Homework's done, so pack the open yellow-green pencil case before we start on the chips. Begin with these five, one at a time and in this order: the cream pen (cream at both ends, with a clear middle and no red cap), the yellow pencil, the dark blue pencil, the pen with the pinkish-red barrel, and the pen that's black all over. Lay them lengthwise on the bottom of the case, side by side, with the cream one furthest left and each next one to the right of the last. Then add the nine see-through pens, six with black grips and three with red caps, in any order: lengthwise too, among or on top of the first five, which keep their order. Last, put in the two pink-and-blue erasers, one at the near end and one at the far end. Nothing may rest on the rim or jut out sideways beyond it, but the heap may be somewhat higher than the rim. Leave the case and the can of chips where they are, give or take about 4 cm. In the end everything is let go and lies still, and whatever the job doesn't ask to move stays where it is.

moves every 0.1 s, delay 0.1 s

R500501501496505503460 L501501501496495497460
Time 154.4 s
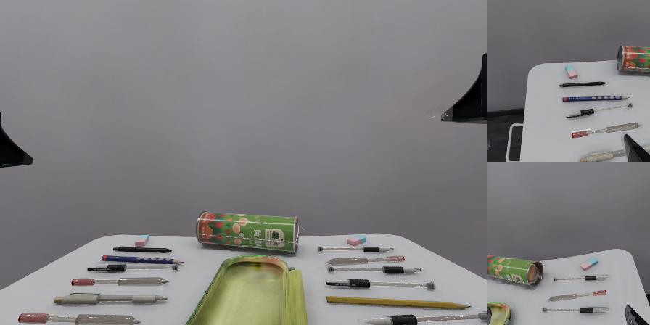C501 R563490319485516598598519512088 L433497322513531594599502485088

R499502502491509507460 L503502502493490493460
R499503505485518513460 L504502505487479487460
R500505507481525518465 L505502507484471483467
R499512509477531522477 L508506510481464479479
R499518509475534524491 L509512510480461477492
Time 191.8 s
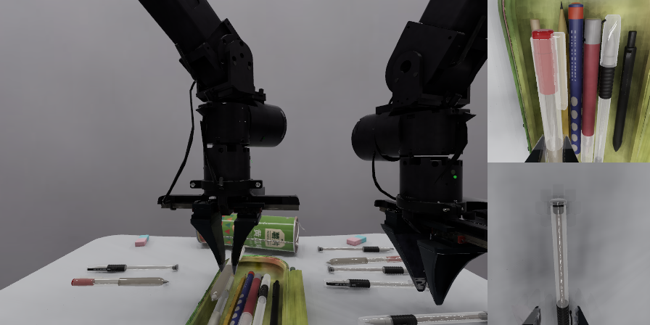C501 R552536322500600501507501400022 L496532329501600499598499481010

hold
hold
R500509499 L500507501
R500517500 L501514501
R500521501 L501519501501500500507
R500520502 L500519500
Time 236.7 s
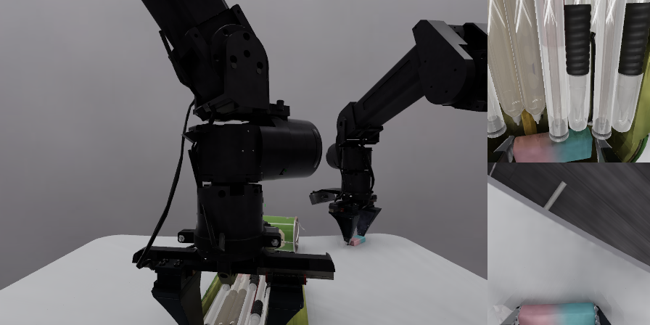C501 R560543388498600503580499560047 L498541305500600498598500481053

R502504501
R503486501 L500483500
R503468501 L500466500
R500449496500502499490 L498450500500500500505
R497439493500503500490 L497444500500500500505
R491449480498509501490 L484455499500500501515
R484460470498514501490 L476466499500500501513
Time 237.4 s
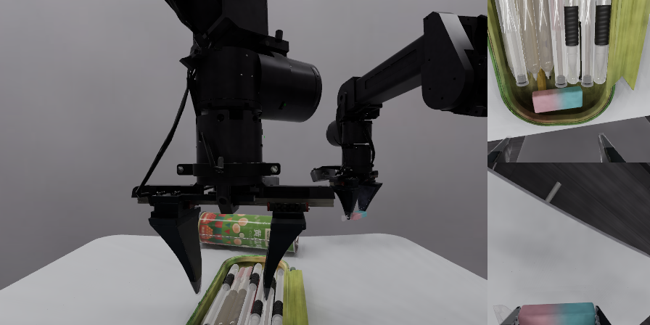C501 R561525388500600505582497557047 L497522305501600499598499481062

R472479460499519502490 L464483500500500501508
R463485462503521502490 L458493502
R456490465505522502490 L456497502
R453493465503523502490 L458497504
R449493469503524502490 L459498504
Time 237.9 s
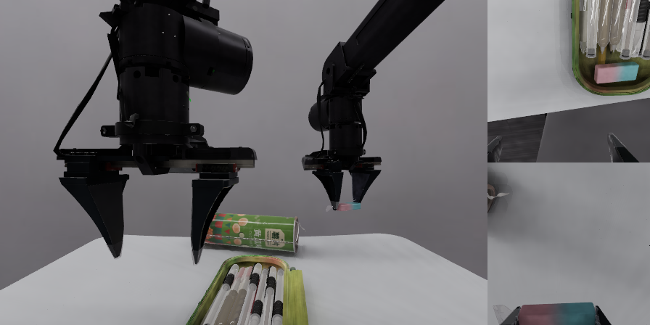C501 R544521367501600501595499531047 L478518306499600498598500482070

R446492471502524502490 L459498503
R441498473502524502490 L459498503
R439504474501525502490 L459498502501501499500
R443515480501523501490 L464499502
R448525485501522501490 L469499502
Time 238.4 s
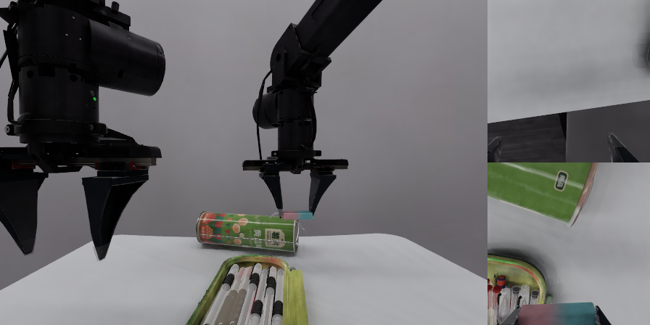C501 R516523354499600503600501499047 L458518307499600499599501483070

R464525492501517500490 L479499501
R475518497501512501490 L487498500
R488506502502507501490 L495499500
R496500503502504500490
R499496502
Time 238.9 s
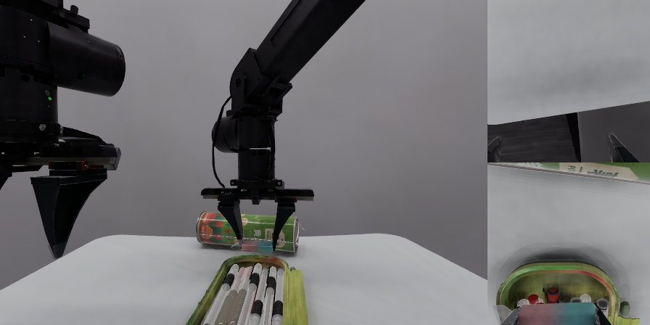C501 R506533351500600503599501483047 L451517307500600500598500482070

R500496501
R499496501
R499496501
R499497500
R500498499
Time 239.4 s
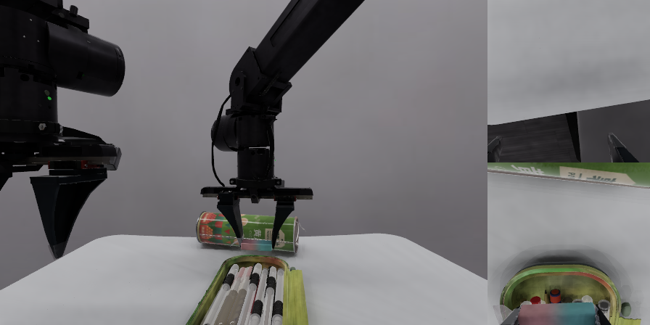C501 R505532352500600504598501483047 L452517307500600499598499481070

hold
hold
hold
hold
R500509501
R499518501
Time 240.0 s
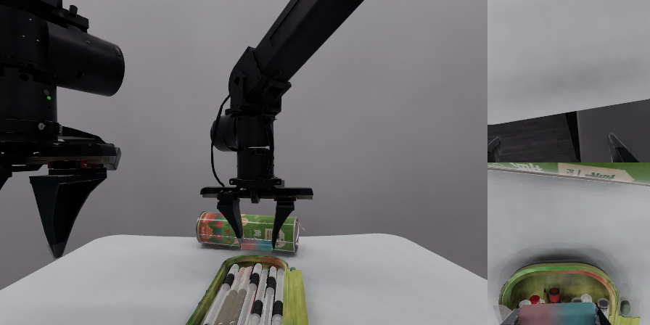C501 R505532352500600504598500482047 L451517307500600499598499481070

R499524501500500501507
R500526500
R500518501
R499511501
R499506500499500500514
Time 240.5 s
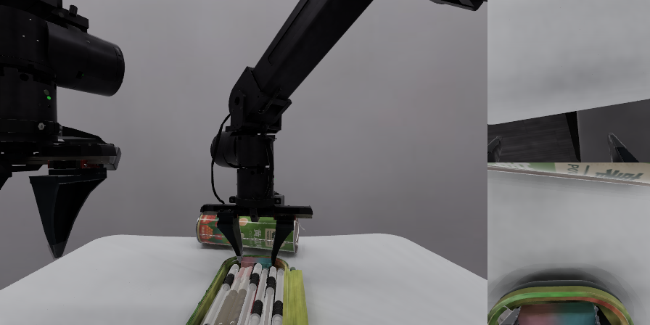C501 R505539352500600505598501482047 L451517307500600499598499481070

R500505500
R501505499
R500504500500500501494
R500504500500500501493
R500503500500500500495
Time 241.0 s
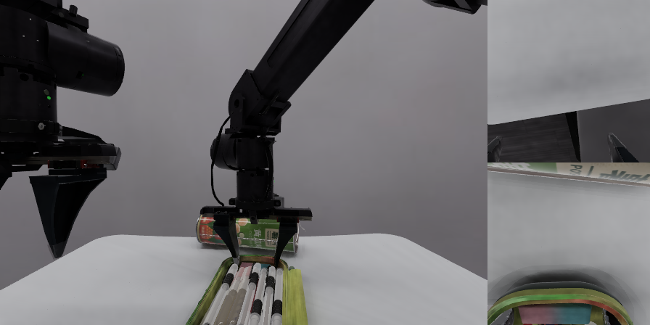C501 R505541352500600504598501482054 L451517307500600499598499481070

hold
hold
hold
R500483500
R500467500
